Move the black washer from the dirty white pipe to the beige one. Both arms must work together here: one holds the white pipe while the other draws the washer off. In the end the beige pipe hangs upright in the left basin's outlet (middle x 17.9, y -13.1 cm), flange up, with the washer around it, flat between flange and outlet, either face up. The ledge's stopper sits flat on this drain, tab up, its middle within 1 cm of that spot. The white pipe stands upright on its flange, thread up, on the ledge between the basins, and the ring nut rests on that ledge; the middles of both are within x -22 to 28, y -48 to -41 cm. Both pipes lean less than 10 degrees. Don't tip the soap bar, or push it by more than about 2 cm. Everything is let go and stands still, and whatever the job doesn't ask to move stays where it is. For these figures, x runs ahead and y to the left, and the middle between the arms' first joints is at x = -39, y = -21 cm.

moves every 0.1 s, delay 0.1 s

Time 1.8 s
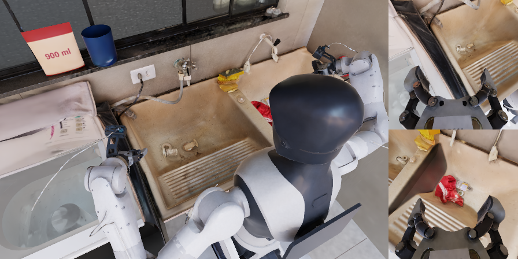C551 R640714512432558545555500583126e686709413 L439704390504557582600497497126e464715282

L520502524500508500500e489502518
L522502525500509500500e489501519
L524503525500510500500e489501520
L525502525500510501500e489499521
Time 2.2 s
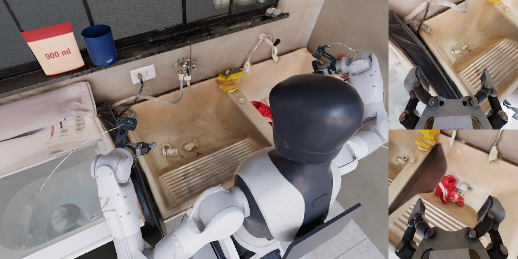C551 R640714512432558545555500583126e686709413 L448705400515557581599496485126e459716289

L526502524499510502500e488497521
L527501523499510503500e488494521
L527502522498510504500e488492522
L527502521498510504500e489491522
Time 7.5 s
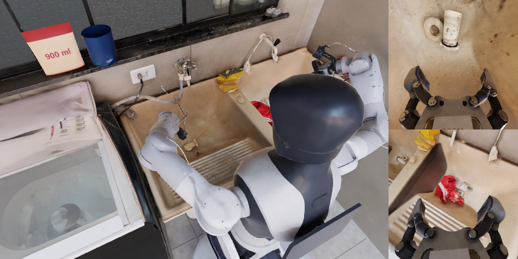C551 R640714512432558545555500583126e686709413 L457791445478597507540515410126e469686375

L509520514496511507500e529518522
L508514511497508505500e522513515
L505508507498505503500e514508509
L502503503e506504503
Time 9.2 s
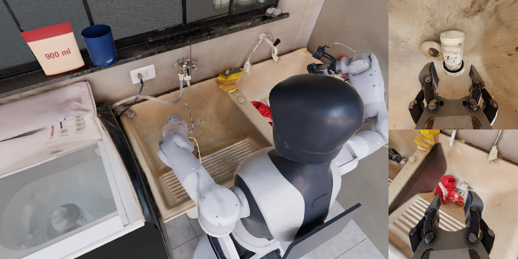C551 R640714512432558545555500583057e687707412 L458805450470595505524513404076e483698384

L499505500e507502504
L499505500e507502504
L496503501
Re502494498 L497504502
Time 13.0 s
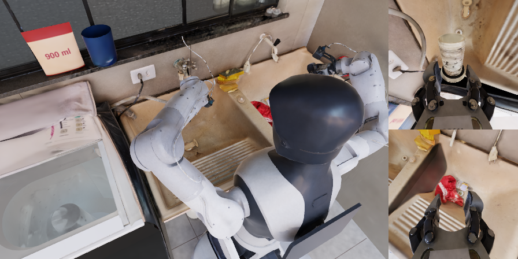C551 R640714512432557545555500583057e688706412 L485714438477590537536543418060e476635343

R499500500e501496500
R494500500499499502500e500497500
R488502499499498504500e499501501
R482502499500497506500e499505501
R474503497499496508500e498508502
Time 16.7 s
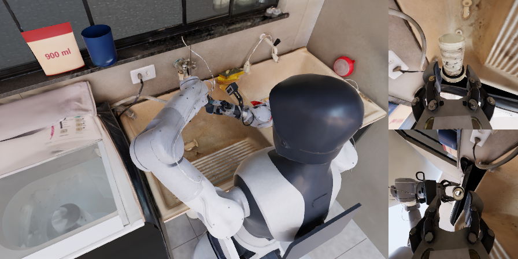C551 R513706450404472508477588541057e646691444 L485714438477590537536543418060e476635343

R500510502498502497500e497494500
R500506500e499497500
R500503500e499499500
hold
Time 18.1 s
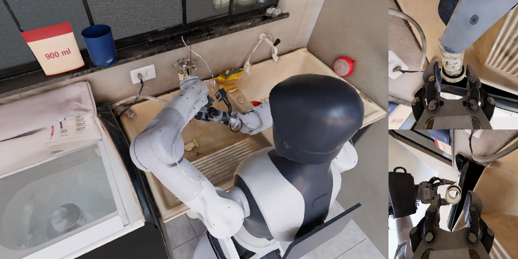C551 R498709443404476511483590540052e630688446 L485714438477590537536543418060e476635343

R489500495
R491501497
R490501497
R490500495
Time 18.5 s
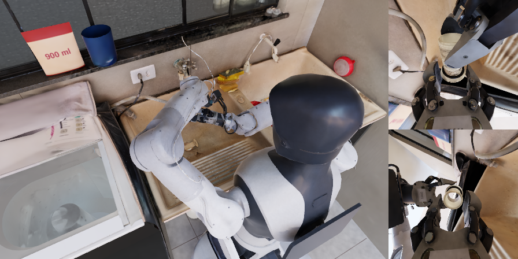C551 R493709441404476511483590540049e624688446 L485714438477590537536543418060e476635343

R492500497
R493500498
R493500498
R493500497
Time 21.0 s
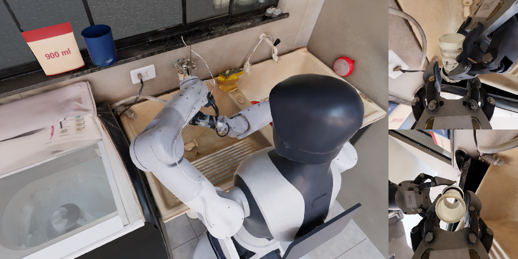C551 R485709438404476512483590540049e616689446 L484714439477590538536544418060e476636343

hold
R500500500500500500492
R500500500500500500492
R500499500500500500491
R500499500500500500492
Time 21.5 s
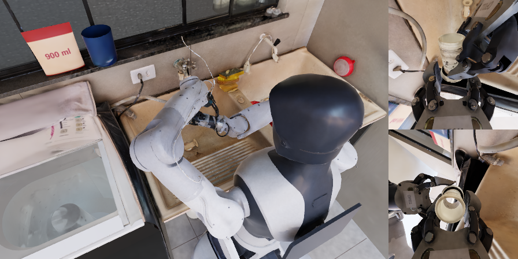C551 R485709438404476512483590540048e616690446 L484714439477590538536544418060e476636343

R500500499500500500492
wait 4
R504499502
R508499504
R514499507
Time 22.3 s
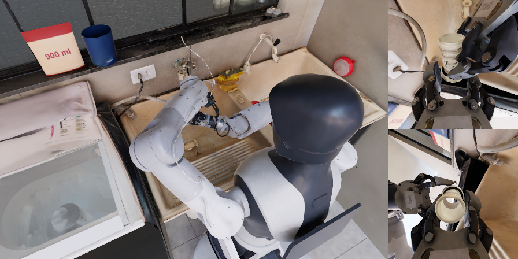C551 R486709438403477512483590540047e617689446 L485714439478590538536543418060e476636343

R518500509 L497499500
R521501510 L497499500
R522501511 L498500500
R522501511
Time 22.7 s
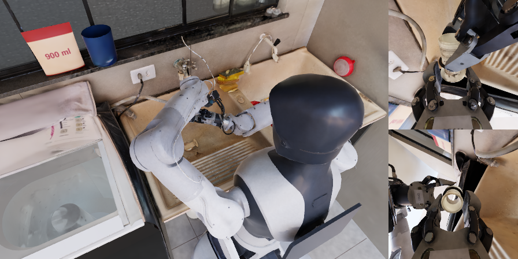C551 R493709441404476511482590540047e624689446 L485714438478590538536543417060e476636343

R521501511
R524501512
R528501513
R531490522505500496490
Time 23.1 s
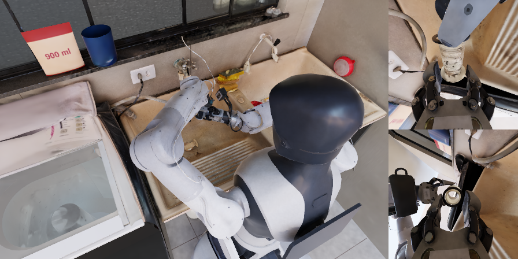C551 R502709445404476511482590540047e634687446 L485714439478590538536543418060e476636343

R532479529509500493490
R533468536512501493490
R533468535512500492490
R533466537512500491490
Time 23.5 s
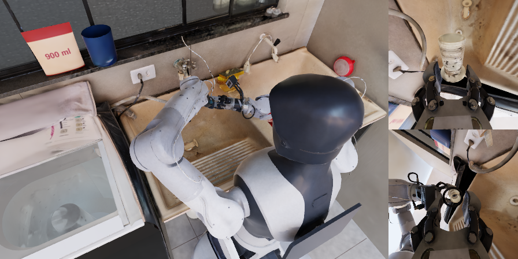C551 R514701456401485507491586550047e649681441 L485714439478590538536543418060e476636343

R532465538513500491490
R532465538513500492490
R533466538513501492490
R533466538512501492490
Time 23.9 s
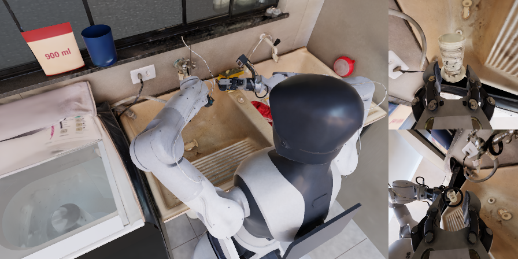C551 R527689469400499503501576565047e660676434 L485714439478590538536543418060e476636343

R532466538512500492490
R532466539513500492490
R531465538513500492490
R518477523508501496490
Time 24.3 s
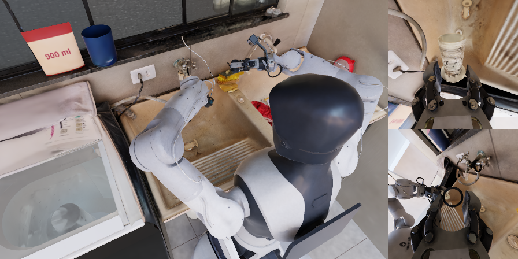C551 R540677483401512502509563577047e662672431 L485714439478590538536543418060e476636343

R506490509
hold
hold
hold
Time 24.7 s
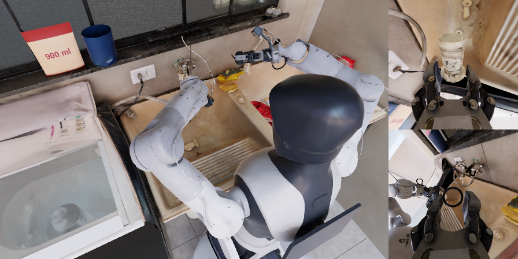C551 R543673487401514503511559580047e661670431 L485714439478590538536543418060e476636343

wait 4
L503501501e501500502
L511504504501500496490e502500504
L525508509502500491490e503501508
L537512513503499487490e505501512
L548515517504499484490e506502516
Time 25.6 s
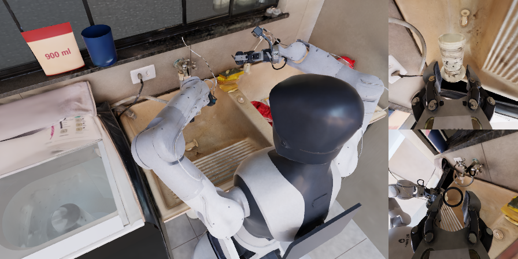C551 R543673487401514503511559580047e661670431 L491716441485591539541542419060e477636345

L557515519505499481490e507503518
L564514522506498478490e508505521
L568512525507496476490e510506523
L570510526508495475490e511508525
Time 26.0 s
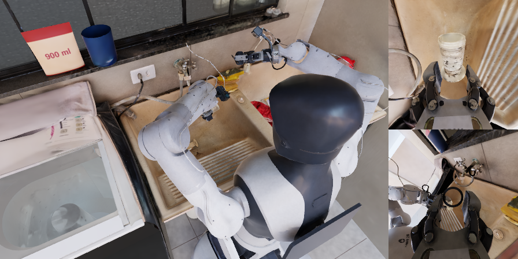C551 R543673487401514503511559580047e661670431 L515722450510588547555534424060e480637353

L569507527508494475490e512510527
L567505528508493475490e514512528
L562503528509491476490e515514528
L555502527509489477490e516515528
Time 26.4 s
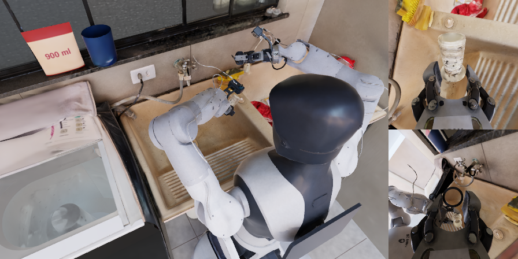C551 R543673487401514503511559580047e661670431 L543724462535572560574519435060e486642364

L548502525509487479490e517517527
L539503523510486482490e517519526
L533505519509486484490e518520525
L526508515508485487490e518521524
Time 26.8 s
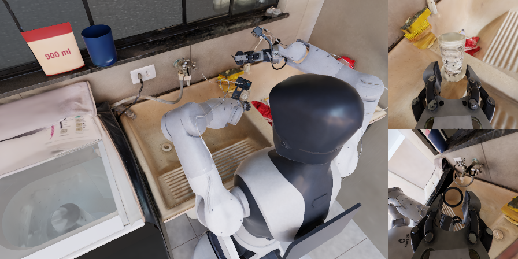C551 R543673487401514503511559580047e661670431 L560724473538550578589503454060e493649375

L521509510508485490490e518522522
L518511504507487493490e518522519
L514512500506488495490e518521517
L512512497505488497490e518520515
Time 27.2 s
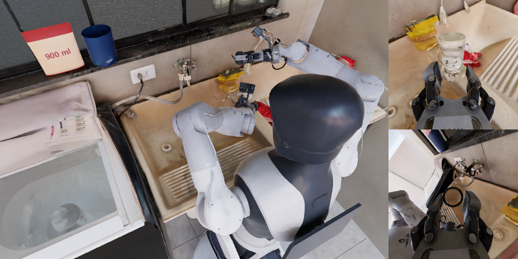C551 R543673487401514503511559580047e661670431 L567728477525536590597496475060e500657383

L511512494505490500490e517519513
L511510491504492501490e515518511
L509510490503493502490e513516508
L509507491502495502490e512513507
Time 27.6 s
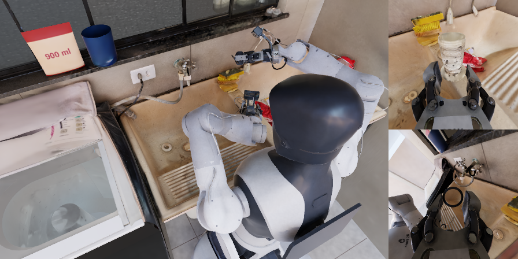C551 R543673487401514503511559580047e661670431 L570732475511529595599498489060e507665388

L508506492502496501490e510510505
L506503494502497501490e507508503
L505502496e504505502
L502500498e501501501
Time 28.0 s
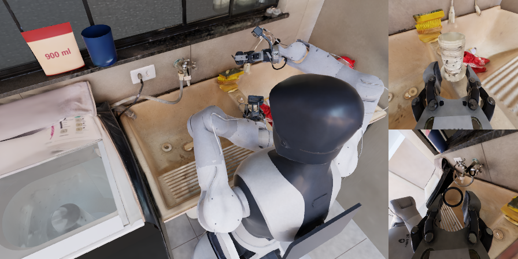C551 R543673487401514503511559580047e661670431 L572735472505527596600501495060e510669390

hold
hold
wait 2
L504511501
L508522503
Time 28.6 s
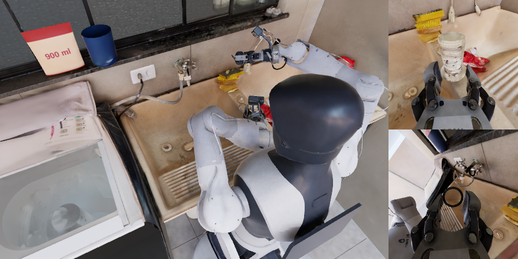C551 R543673487401514503511559580047e661670431 L572735472505527596600500495060e511670390

L505525501
L501519501e510507502
L499513501e508502501
L499508501
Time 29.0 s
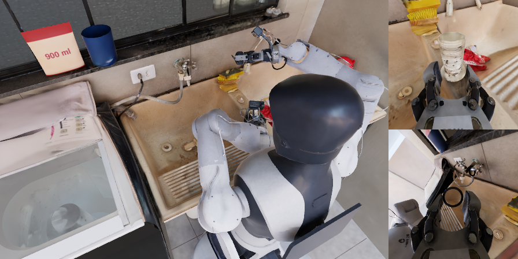C551 R543673487401514503511559580047e661670431 L574743472505527596600500495060e515674392

L498503501
L499502500
L500500500500500501514
L500500500499500501510
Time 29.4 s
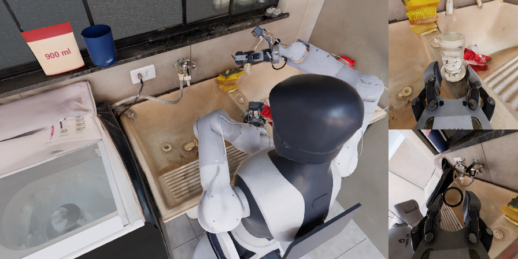C551 R543673487401514503511559580047e661670431 L574745472505527596600500495060e516675392

L499500500499500500517
L499499500500500500510
L499498498500500500506
L499497496
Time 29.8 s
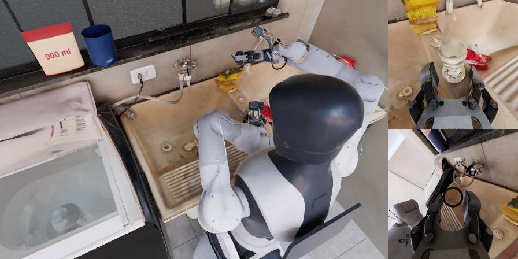C551 R543673487401514503511559580047e661670431 L574745472505527596600501495078e515674392

L499490485
L499483475
L500480470
L499479469e497473491
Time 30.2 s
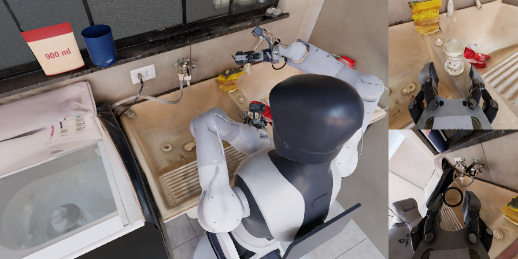C551 R543673487401514503511559580047e661670431 L573740465504527596600501495078e512670391

L490474473497502503500e497454483
L482467478495505507500
L471465487493505509500
L467466491491506510500e491435452
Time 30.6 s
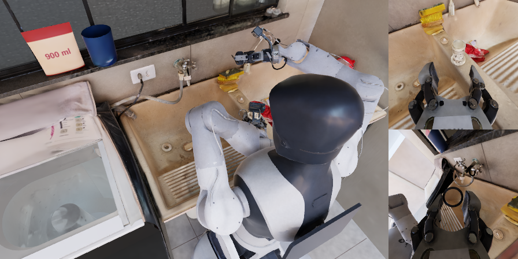C551 R543673487401514503511559580047e661670431 L568730455506534594599506491078e509654383

L468469498491505511496e501439448
L467471503492505513500
L468476505491505512493
L468477506491505512495
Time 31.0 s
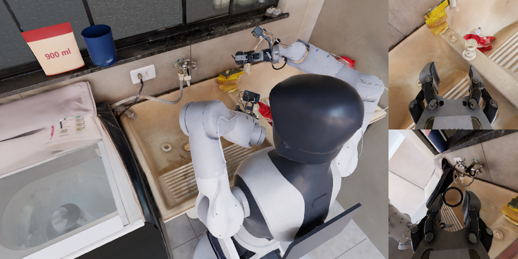C551 R543673487401514503511559580047e661670431 L556721454508550586596519480074e506634365

L469476506491505512494
L469476507491505511500
L480483506496502506500
L491492504
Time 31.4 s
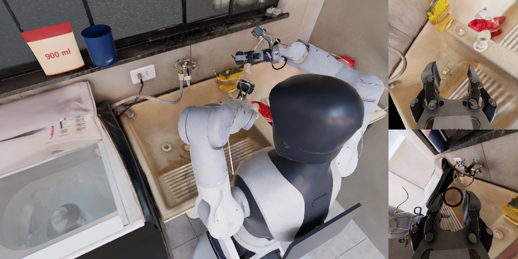C551 R543673487401514503511559580047e661670431 L545713455507562578590530468067e506626354

hold
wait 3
L499502501499500501500e500501502
L501507506497502501500e498505509
L504515514495505501500e496511519
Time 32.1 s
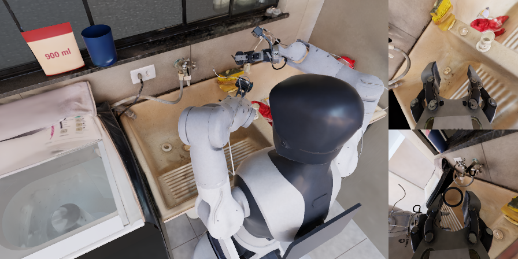C551 R543673487401514503511559580047e661670431 L544713457506564577589531467067e506628355

L505524520494507502500e494518528
L502533524492508503500e492525535
L499543526490509504500e490533540
L492552528489509506500e490541542
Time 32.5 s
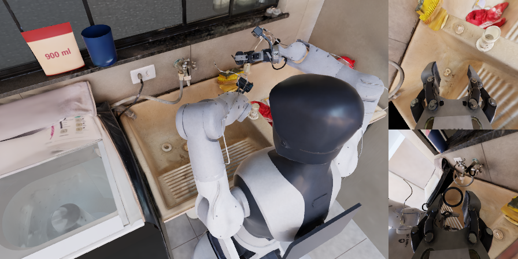C551 R543673487401514503511559580047e661670431 L546723464511571570583532454067e503635365

L486561526488509509500e491548542
L479568522487509511500e493554540
L472575517486508513500e495559536
L465578511487507515500e497562531
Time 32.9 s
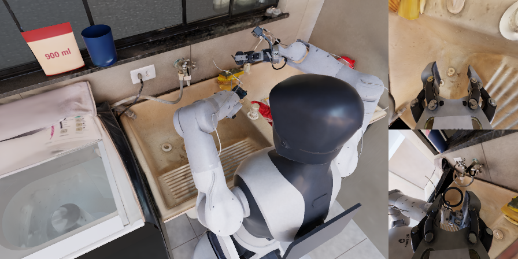C551 R543673487401514503511559580047e661670431 L539748474508583555569535437067e500654381

L461578504487506517500e499564524
L458576497487505518500e502563518
L459571492487504517500e505560513
L460563487488504517500e507555507
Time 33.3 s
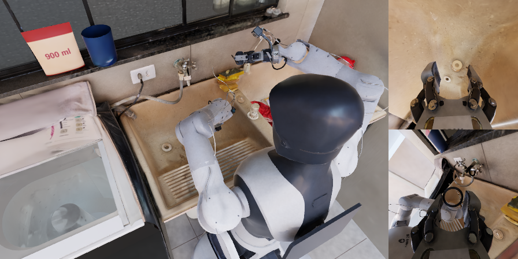C551 R543673487401514503511559580047e661670431 L522779475489592539552538424067e500678390

L463552485490503516500e507547503
L469541485491502513500e507539500
L477530487493501510500e506529499
L487518492496500506500e504517499
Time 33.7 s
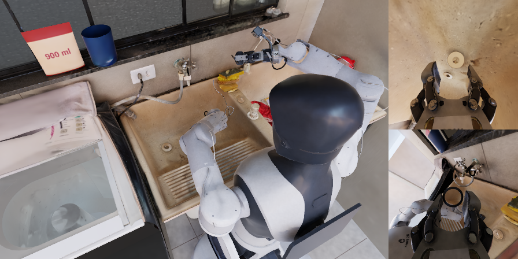C551 R543673487401514503511559580047e661670431 L507798470470592527540537416067e503696392

L496507496e502507499
hold
hold
hold
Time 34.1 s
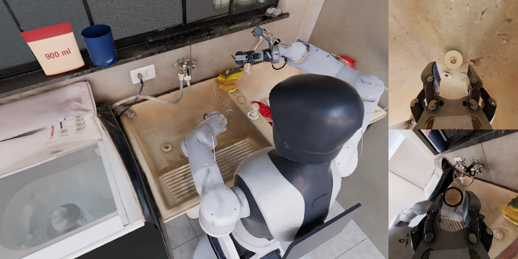C551 R543673487401514503511559580047e661670431 L505801468467591524539537415067e504700392

hold
L494511503
L489523506
L491523503
L495515501
L498506501500500500494
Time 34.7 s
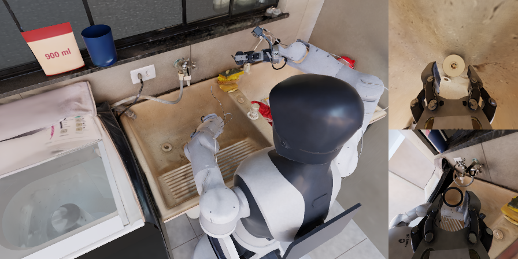C551 R543673487401514503511559580047e661670431 L502808470467591524539537416067e507707391

L500503500500500500494
L501501500500501500488
L501501500500501500488
L500500500500500500488
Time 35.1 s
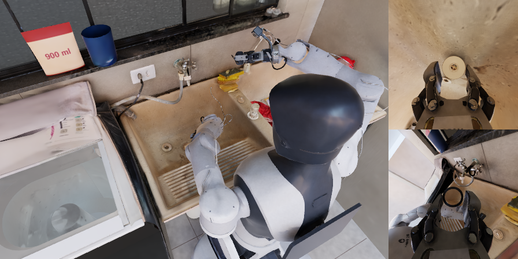C551 R543673487401514503511559580047e661670431 L502809470467591524539537415057e507708391

L500500500500500500488
L500500500500500500494
L500500500500500500494
L504487501500500500494
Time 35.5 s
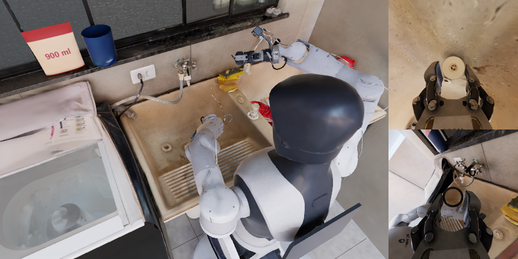C551 R543673487401514503511559580047e661670431 L502809470467591525539537415055e507707391

L508473502500500500504
L503468501504497494500
L497470496507495488500e454467493
L489476492507494486500e448473486
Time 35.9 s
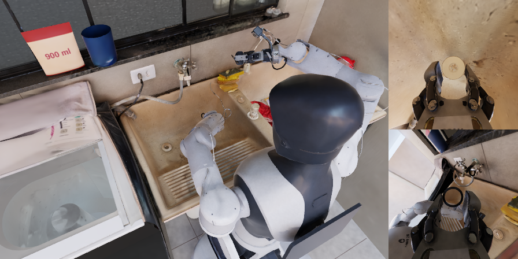C551 R543673487401514503511559580047e661670431 L503800470471592527543537418055e500699391

L492481492507493484500
L490485490507493485500
L488484490508493485500
L488484490508493485500
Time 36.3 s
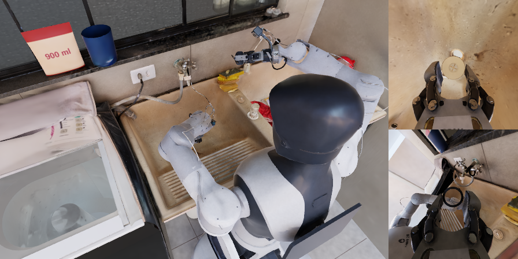C551 R543673487401514503511559580047e661670431 L497792467487593535558535427055e481690383

L488484491508493485500
L487484491507493485500
L487483490507493485500
L486482490508493485500
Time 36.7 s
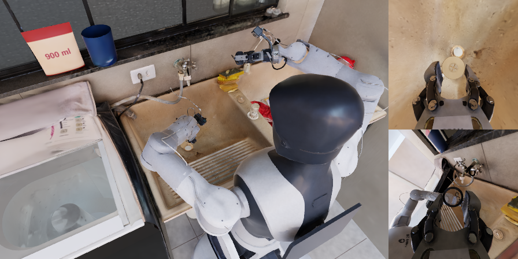C551 R543673487401514503511559580047e661670431 L491786463503590544572529437055e467687372

L485481489508493485500
L482480487508493485500
L482479485508493485500
L479477482508493485500
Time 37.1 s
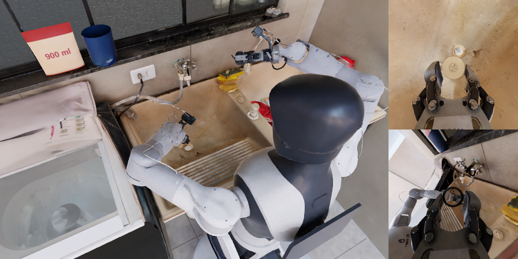C551 R543673487401514503511559580047e661670431 L484779458516582555583518448055e456686358

L478475480508493485500
L475474478508492485500
L476473478508493485500
L486483488505496492500
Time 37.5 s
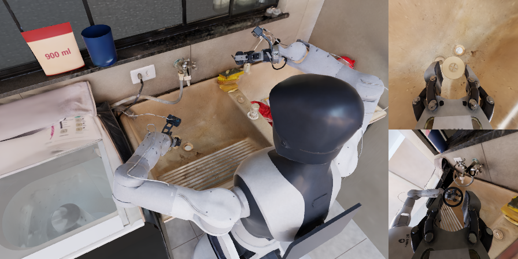C551 R543673487401514503511559580047e661670431 L474769449527570566591504458055e449686341

L496493497
L503496502
L500497502
L500497502
